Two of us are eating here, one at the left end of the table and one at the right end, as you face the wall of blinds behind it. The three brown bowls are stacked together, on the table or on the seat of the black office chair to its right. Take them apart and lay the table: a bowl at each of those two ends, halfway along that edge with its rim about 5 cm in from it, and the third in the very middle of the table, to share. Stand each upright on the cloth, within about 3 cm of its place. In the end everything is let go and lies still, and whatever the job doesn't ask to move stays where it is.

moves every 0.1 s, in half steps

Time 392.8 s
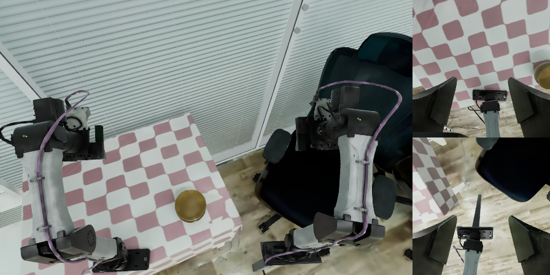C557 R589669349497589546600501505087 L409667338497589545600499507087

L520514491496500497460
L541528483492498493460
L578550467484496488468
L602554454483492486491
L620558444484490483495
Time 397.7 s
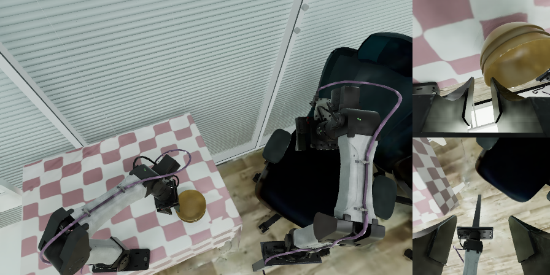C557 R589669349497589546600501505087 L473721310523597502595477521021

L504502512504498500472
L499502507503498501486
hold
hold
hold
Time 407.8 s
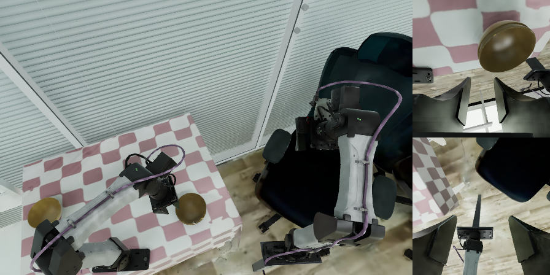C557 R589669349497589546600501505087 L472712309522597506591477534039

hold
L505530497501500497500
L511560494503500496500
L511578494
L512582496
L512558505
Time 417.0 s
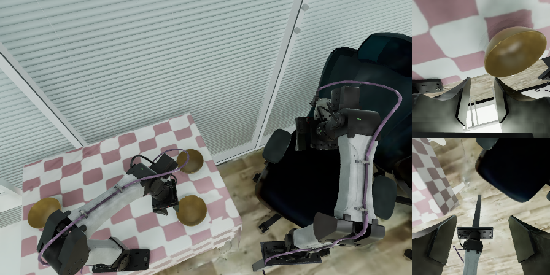C557 R589669349497589546600501505087 L471719309522597501595478521039

L508484507507496492500
L506490503505498493500
L503496501
hold
hold
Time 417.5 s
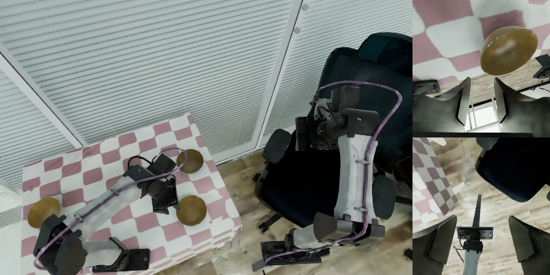C557 R589669349497589546600501505087 L472718310526597504594474522039

hold
L508528498501500502500
L515558494502500504500
L516572496
L518574504
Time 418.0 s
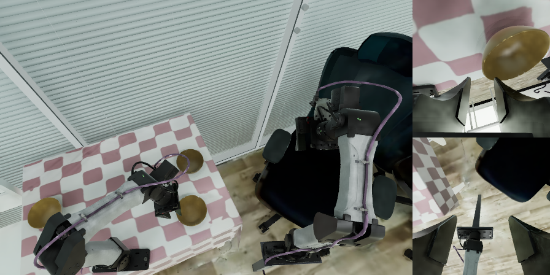C557 R589669349497589546600501505087 L473725307526597503594474521039

L513554516506498503500
L510540518506498503500
L504522516506498503488
L500518513503500505488
L496518509502500508492
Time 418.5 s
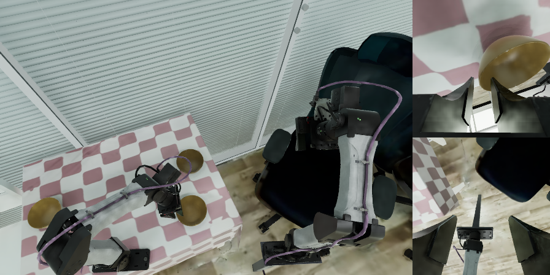C557 R589669349497589546600501505087 L476729308528596506593471521028

L494518506500500509500
L493516504500500509500
L493516504500500509500
L493514504499500507471
L495508503501500506471
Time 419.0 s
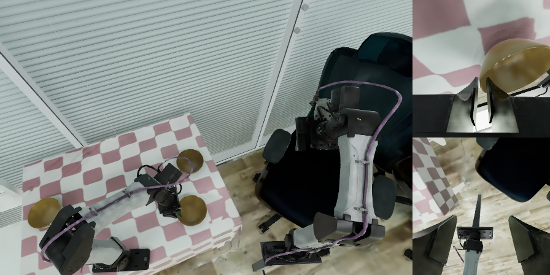C557 R589669349497589546600501505087 L476731309526596505594473521009

L496504502502500504486
L496502500
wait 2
L497482499
L497462499
L498442501
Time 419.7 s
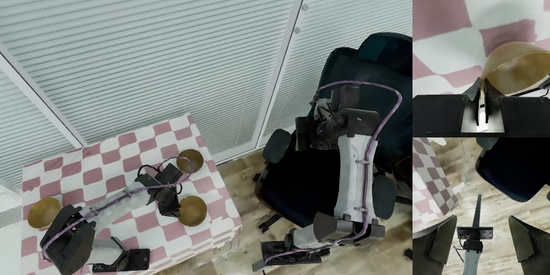C557 R589669349497589546600501505087 L475730309524597505594475521005

L501424502
L503432501
L503450496
L500466491
L501470493
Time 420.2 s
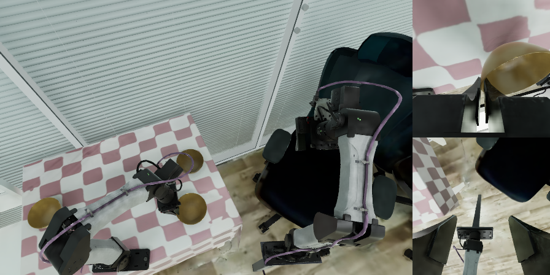C557 R589669349497589546600501505087 L475725309522597505595477522005

L504470498501500493496
L506470499501500493496
L507472501503500494496
L505480502
L504492498
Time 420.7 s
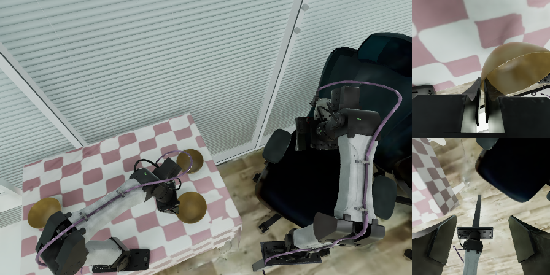C557 R589669349497589546600501505087 L475721309524597507595475521005

L502498499
hold
hold
L504500500
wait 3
L476500511
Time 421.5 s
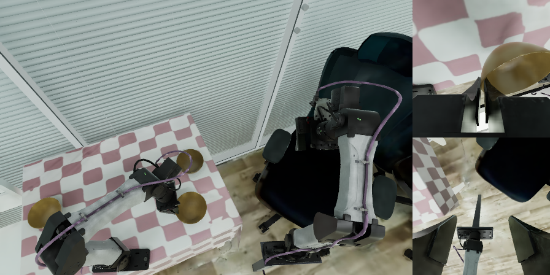C557 R589669349497589546600501505087 L475721309524597506594475521005

L449498519497502499496
L402496533
L366494538497506504496
L345490538497512504496
L341490534496518505496
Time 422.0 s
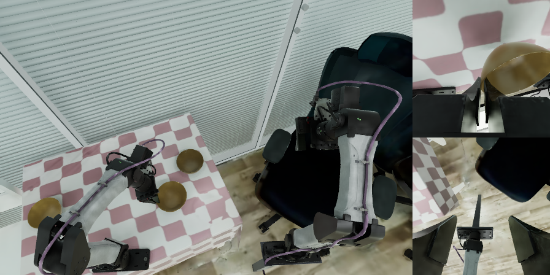C557 R589669349497589546600501505087 L453719320524597508592475529005

L341490534495524503496
L340498532490526503496
L340502527488526502496
L343502526488526502496
L354506524489526501496
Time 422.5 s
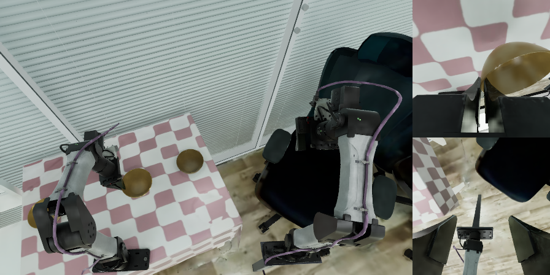C557 R589669349497589546600501505087 L419717332521597508594477527005

L364514521487524500496
L401540506487522500496
L435560494487518500496
L471574479487516500496
L483582484489512501496
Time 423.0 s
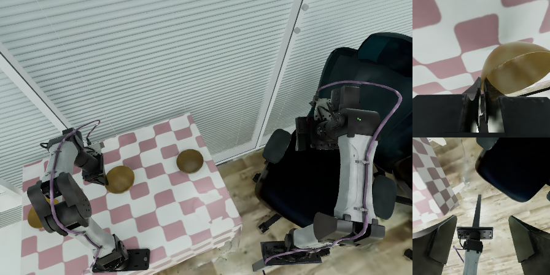C557 R589669349497589546600501505087 L403721337522597505595477522005

L489574483489508501496
L492562486490506503496
L492544486493504504496
L493536483492502502496
L494532481490502503496
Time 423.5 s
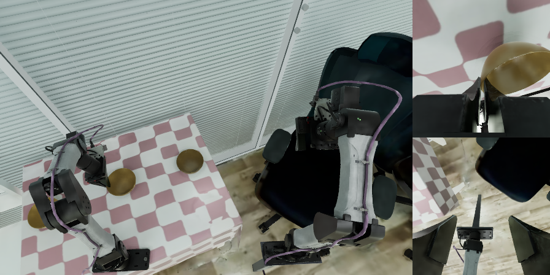C557 R589669349497589546600501505087 L402727337523597505595477519005

L496530480489502501496
L498528479489502501496
L497528477488502502496
L496524480489502501496
L495516487492502502496
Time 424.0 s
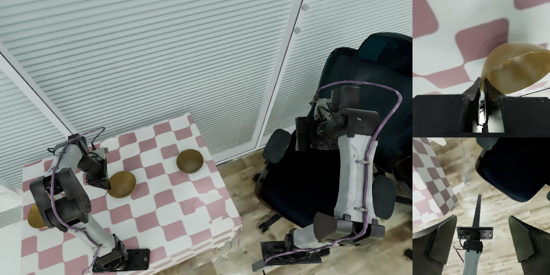C557 R589669349497589546600501505087 L402730335522597501596478519005

L496508493
L498502496
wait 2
L499500498500500500536
L499500498500500500536
L496474497500500500527
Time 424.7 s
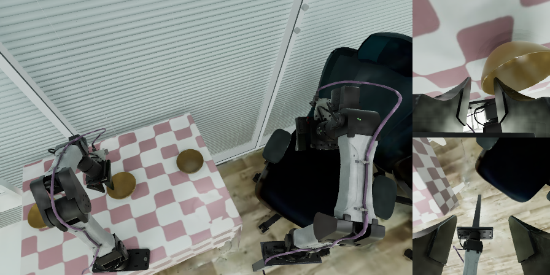C557 R589669349497589546600501505087 L401731334522598500596479519039

L494448501
L492410502
L489374501
L499354494507500505500
L514344479511500508500
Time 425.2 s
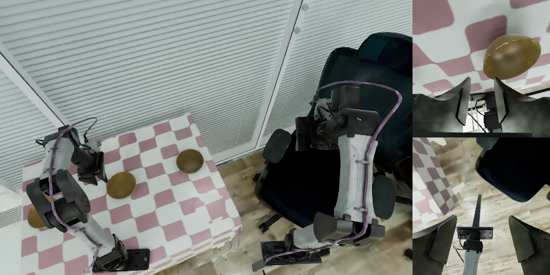C557 R589669349497589546600501505087 L398717337519598503596480518039

L526358468515500510500
L531370469518500513500
L527410474513498507500
L523442483506498503500
L515464490
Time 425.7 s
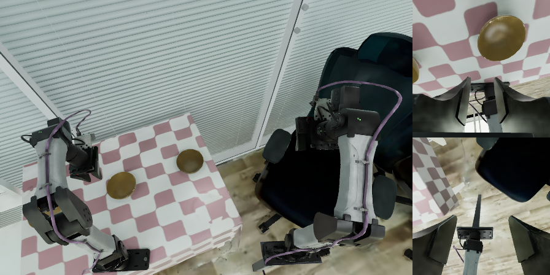C557 R589669349497589546600501505087 L400702334514599510598485516039

L512470493
L512470496
L512470498504496500500
L511472499505498502500
L508478498505498502500
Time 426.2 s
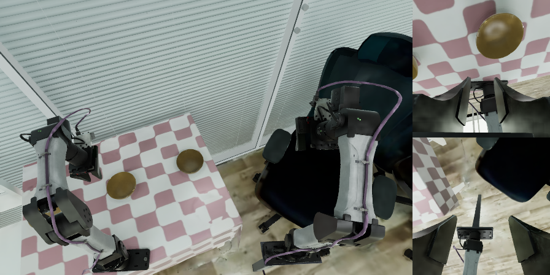C557 R589669349497589546600501505087 L401700333514599510597485517039

L505486497
L502494499
hold
L499502503
L499502503
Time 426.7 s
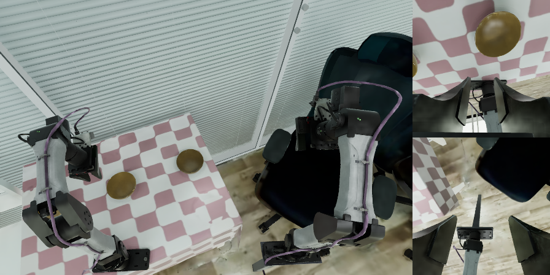C557 R589669349497589546600501505087 L401698333513599511597485518039

L499502503
L499502503
L499502503
hold
hold
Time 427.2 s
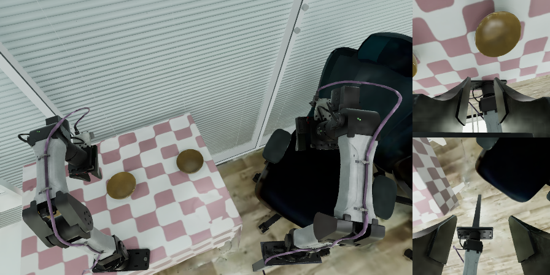C557 R589669349497589546600501505087 L401698333513599511597485518039

hold
hold
hold
hold
hold
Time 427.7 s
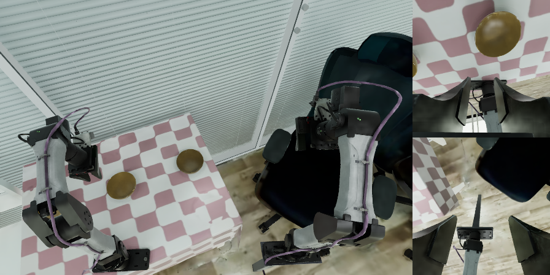C557 R589669349497589546600501505087 L401698333513599511597485518039

hold
hold
hold
hold
hold
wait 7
done
